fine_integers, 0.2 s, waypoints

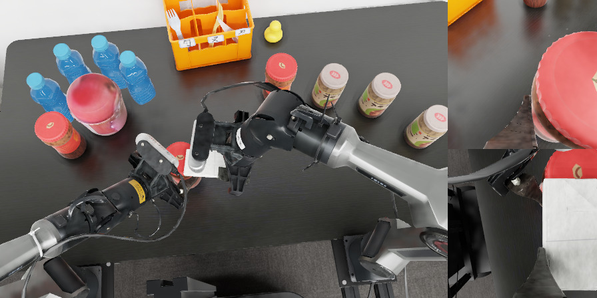R 175 -21 198, 5 32 -95, 98 -19 -1, 49. L 202 69 113, 47 -58 -67, -77 -64 1, 68. Camera -46 -5 895, 34 -2 -94, -11 -99 -1
17532,-2061,19832,-22387,-18412,-3650,4936,20225,6878,11308,23404,-10882,10401,6799

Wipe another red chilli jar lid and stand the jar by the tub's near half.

17821,-2333,20012,-22532,-18450,-3680,3370,20225,6878,11308,23463,-10907,10355,5154
